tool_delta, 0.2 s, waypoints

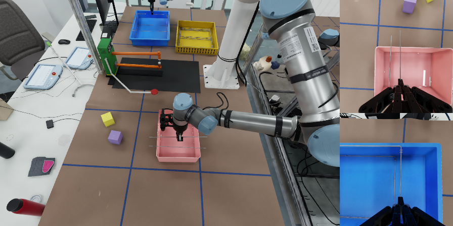R -166 887 1899, 0 100 0, 2 0 100, 4. L 65 849 441, 0 100 0, -2 0 100, 4. Camera 1007, 2 82 58, 100 -2 0

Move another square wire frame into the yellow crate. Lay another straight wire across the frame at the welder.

R498500499500500500496 L500500500500500500497
